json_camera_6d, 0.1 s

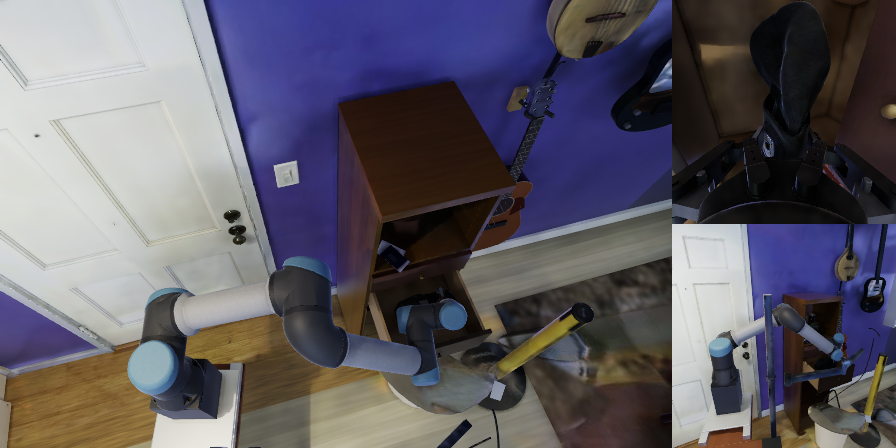R 368 278 1502, 14 7 99, -25 -96 10, 55. Camera 1325, 0 -51 -86
{"arm": {"position": [0.368, 0.278, 1.502], "rotation": [-0.959, 0.258, 0.114, -0.247, -0.963, 0.104], "gripper": 0.055}}

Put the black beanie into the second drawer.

{"arm": {"position": [0.366, 0.280, 1.521], "rotation": [-0.965, 0.236, 0.116, -0.236, -0.972, 0.011], "gripper": 0.016}}
